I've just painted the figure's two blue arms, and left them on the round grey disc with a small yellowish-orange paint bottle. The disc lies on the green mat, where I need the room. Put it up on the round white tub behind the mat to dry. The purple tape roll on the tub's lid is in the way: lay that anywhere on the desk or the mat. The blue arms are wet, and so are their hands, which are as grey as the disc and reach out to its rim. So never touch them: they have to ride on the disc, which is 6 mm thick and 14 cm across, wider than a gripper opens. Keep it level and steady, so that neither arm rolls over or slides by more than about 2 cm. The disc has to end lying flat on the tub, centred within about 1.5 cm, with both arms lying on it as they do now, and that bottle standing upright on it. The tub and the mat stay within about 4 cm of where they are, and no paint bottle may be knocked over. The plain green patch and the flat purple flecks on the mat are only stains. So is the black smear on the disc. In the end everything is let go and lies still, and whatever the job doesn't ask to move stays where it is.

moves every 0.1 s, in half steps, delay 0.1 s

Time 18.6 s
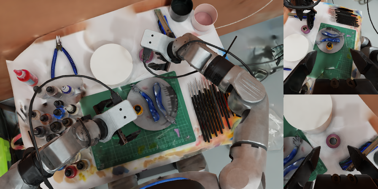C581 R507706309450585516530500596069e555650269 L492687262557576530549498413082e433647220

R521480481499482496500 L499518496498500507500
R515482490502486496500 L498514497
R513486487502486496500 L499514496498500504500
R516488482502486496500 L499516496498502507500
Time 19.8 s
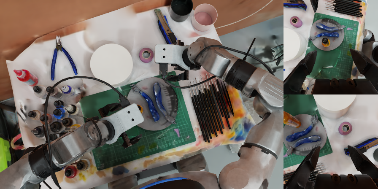C581 R517702298455589502503499600070e566643266 L493695259550583524546498411082e436650225

R519498472501484494500 L497520500496500508500
R517498479500488497500 L497514500498500507500
R514500479500488497500 L497514500498500507500
R513502477500486497500 L497516500498500507500
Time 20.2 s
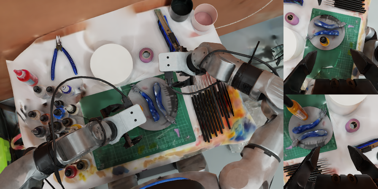C581 R520702293457590498494499600070e569642265 L493698259546586523546499411082e437652227

R516502475502486496500 L499516498497502505500
R514502476502486496500 L497516500498500507500
R513502477500488497500 L497514500498500507500
R512502480500488497500 L499512498498500507500
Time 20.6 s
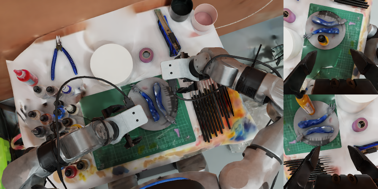C581 R522702289459591495486499599070e571641264 L493700259544587521545499411082e438653228

R510502484500490497500 L499510498
R508502484500492497500 L499510498497500502500
R506504485500492497500 L499510498497502502500
R506504488500494497500 L500510497
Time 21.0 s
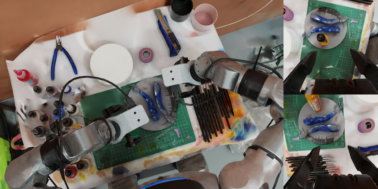C581 R523703286461592492480500598070e572640263 L493702258541589520545499411082e439654229

R504504489500494497500 L500508500498500504500
R506502488500494497500 L500508500
R506502488 L499508498
R505502491500496497500 L500506497498502501500
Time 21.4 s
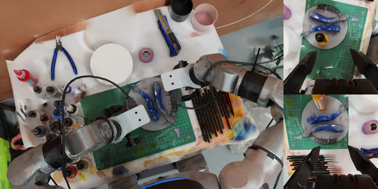C581 R523704283463592490475500597070e573640263 L493703258540590519545499411082e440654230

R504504492500496497500 L500508497498502504500
R505504493 L502508499
R504502492502496499500 L498506501
R504502489502496499500 L497506500e499492506
